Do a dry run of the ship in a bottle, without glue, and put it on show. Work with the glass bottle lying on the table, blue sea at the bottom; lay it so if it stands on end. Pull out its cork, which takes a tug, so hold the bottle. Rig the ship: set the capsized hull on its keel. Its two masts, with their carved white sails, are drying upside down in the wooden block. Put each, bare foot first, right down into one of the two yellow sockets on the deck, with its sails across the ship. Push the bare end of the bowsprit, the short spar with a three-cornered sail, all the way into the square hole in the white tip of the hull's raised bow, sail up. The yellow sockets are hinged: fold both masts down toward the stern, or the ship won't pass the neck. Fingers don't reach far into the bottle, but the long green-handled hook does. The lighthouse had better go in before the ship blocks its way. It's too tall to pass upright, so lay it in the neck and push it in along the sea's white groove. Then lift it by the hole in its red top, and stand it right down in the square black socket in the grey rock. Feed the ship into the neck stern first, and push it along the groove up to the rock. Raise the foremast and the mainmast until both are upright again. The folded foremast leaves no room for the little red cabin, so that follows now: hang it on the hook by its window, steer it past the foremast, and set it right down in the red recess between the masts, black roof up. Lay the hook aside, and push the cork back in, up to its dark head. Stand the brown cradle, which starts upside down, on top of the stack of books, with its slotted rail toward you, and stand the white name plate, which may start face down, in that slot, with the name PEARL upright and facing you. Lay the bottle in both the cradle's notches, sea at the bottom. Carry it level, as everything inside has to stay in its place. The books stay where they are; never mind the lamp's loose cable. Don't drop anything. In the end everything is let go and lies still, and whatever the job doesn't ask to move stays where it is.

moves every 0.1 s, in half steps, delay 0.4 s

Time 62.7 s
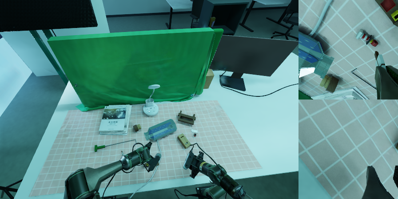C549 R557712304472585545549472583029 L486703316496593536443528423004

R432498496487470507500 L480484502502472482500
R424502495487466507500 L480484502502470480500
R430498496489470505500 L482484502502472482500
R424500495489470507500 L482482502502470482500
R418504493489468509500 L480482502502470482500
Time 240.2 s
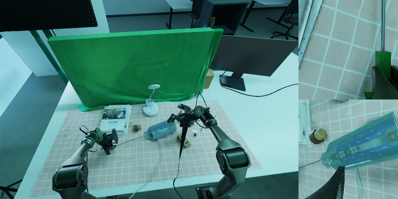C549 R539689359450584523586551499099 L434716330518598508542499409013

L528508521
L528508521
L528508521
L530510521
L530510519
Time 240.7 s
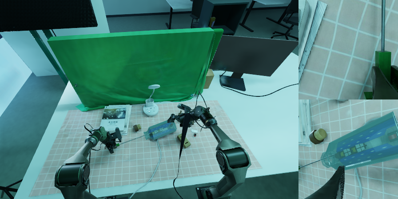C549 R539689359450584523586551499099 L439716332518598508542499409014

L526510518
L521508516
L517508514
L517508514
L515508515
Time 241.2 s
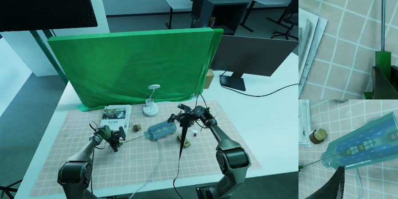C549 R539689359450584523586551499099 L445716334518598507542499409014

L515508515
L515508513
L515508513
L511508511
L507508511
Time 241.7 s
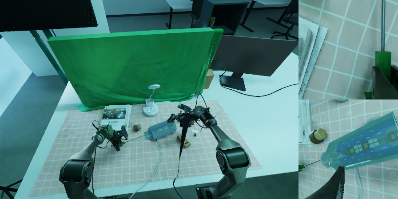C549 R539689359450584523586551499099 L448716335517598507542499409014

L505508511
L505508511
L505508509
L503508508
L503508506
